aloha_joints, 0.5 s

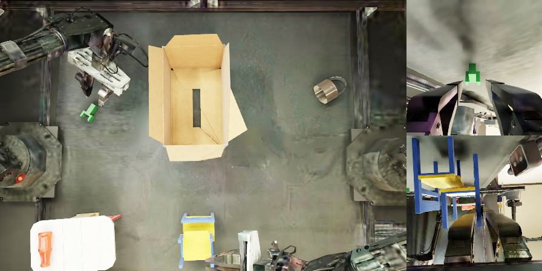R joints 39 11 31 82 -32 121, -222 -19 117, -4 85 -53, -100 -5 0, 6. L joints 46 17 23 -6 82 -8, 167 281 51, -46 31 -83, -54 -84 -1, 31. Camera -11 -10 848, 10 1 -99, 1 -100 -1
[0.807, 0.305, 0.403, -0.105, 1.436, -0.147, 0.60, 0.684, 0.199, 0.539, 1.424, -0.551, 2.119, 0.12]

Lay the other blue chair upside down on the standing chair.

[0.807, 0.305, 0.403, -0.105, 1.436, -0.147, 0.62, 0.675, 0.183, 0.566, 1.410, -0.551, 2.141, 0.00]
